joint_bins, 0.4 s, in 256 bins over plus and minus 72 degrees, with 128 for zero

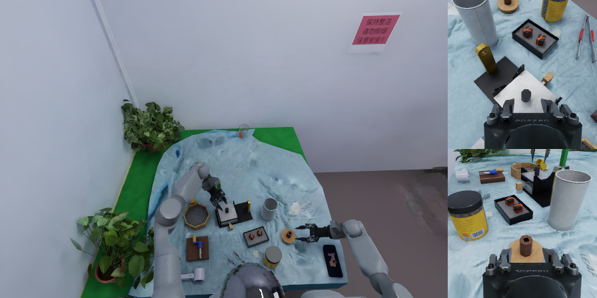R joints -56 26 3 70 33 15 -73, 410 -357 76, 21 79 -57, 97 -26 1, 56. L joints -17 -77 86 -33 -45 -19 80, 579 44 119, -27 -42 -87, -84 54 0, 50. Camera -54 47 1345, 67 -1 -75, -5 -100 -2

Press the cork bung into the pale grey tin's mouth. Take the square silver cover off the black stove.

130 134 125 129 122 126 133 137 131 126 129 128 129 128 124 121
